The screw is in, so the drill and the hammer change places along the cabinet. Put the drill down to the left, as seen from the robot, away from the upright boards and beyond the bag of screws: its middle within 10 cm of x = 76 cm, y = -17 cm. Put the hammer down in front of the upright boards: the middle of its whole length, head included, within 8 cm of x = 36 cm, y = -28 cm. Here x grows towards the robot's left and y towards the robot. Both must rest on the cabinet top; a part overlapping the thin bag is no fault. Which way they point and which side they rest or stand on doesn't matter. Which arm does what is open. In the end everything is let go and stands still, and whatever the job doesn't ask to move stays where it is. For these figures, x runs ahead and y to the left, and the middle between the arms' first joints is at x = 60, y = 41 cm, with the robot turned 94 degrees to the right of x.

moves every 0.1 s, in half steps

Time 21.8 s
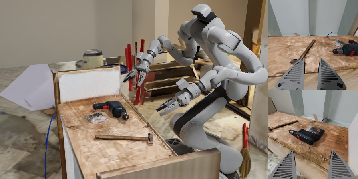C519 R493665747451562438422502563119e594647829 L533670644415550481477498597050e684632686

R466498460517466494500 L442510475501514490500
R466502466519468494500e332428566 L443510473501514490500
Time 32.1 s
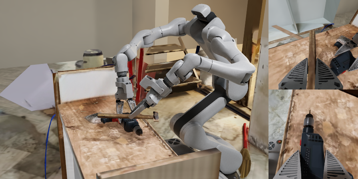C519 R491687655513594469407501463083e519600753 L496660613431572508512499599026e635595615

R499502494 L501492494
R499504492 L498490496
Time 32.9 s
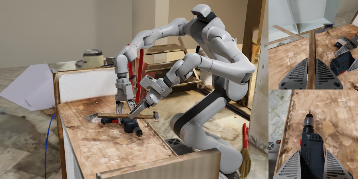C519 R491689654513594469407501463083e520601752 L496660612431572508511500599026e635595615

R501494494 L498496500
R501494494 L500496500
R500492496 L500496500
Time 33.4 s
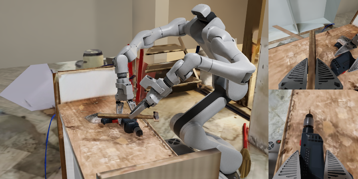C519 R491689654513594469407501463099e520601753 L496660612431572508511500599026e635595615

R499494494498502500533 L498494500
R501494494500502500508 L498496500
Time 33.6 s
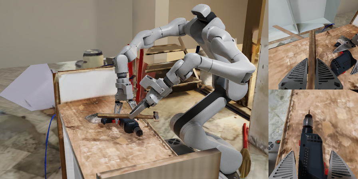C519 R491688654513594469407500463118e520601752 L496660612431572508511500599026e635595615

R502494496 L498496500
R502494498 L498494500
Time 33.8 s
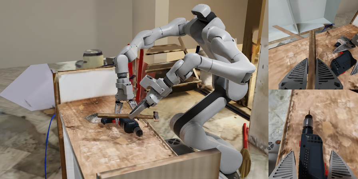C519 R491688654513594469407500463118e520600752 L496660612431572508511500599026e635595615

R498494500 L498494500
R498472502 L488500517
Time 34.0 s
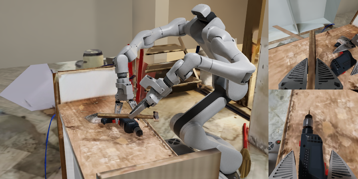C519 R491688654513594469407500463118e520600752 L496660612431572508511500599026e635595615

R498448504 L478504536
R499430508 L470500549
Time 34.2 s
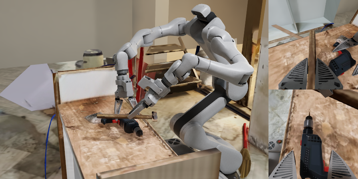C519 R491684655512594469407500463118e519598753 L495662615432573508511500599026e633597615

R501422512 L464496550
R501434512 L471496541e474500495
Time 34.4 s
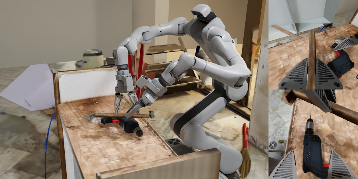C519 R491676656512594469407500463118e516594756 L491663622432573508511499599026e630600615

R511452531 L469494545e472494495
R524464551 L463496542
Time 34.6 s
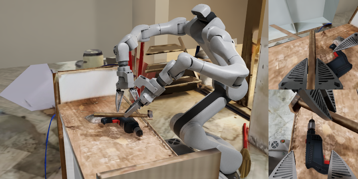C519 R493672660513594469407500463118e513592761 L489664626432573508511499599026e627600615

R525468563 L458494554
R514478540 L472492535
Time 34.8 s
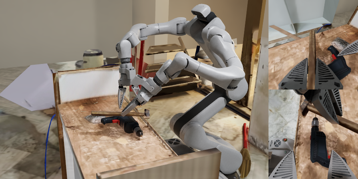C519 R495670665513594469407500463118e510592766 L486665630431572507511500599026e624603615

R514488540 L474494537e474488495
R526490553 L469502547e464490496
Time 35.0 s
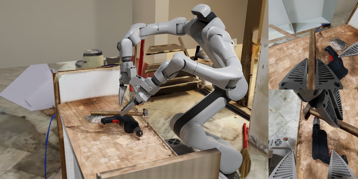C519 R497669670512594469407500463118e509592772 L484667636432573509512499599026e620603615

R533496566 L460492548
R523498549 L464484532
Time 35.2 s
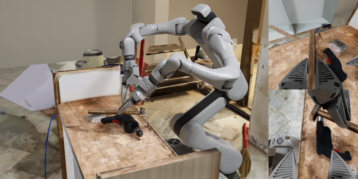C519 R500669676512594469407500463118e507593778 L480666640431572508511500599026e616604616

R523498549 L471496543
R530494558e493494562 L466502551e457500503
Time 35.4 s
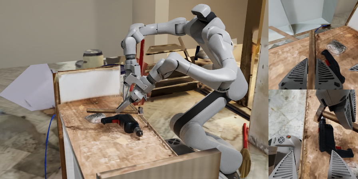C519 R502669679512594469407500463118e507594782 L478667643431572507511500599026e614606616

R533496566e494492570 L463504562e451498505
R515496548 L467484528
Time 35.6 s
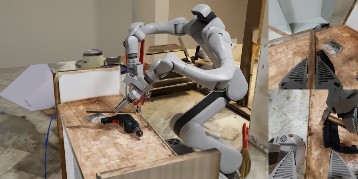C519 R506669687513594469407500463118e506593789 L475669651432573508512500599026e608606617

R517496548 L466488532
R528494557 L466502551
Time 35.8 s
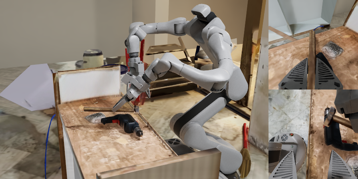C519 R508668691512594468407500463118e506593794 L472669654431572507511500599026e605608618

R533496568 L463504562e446508514
R523498549e502484551 L473498541e463494506
